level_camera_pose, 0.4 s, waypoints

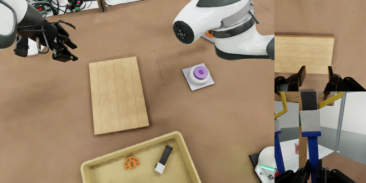R 327 420 583, 59 12 80, 81 -12 -58, 19. L -239 567 375, 36 93 8, -21 0 98, 50. Camera 778, 0 93 36, 100 0 0
R582605396559512580581488442019 L440642344536593508479500598050

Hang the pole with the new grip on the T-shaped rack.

R589605404559512580581488442000 L440642344537593508479500598050
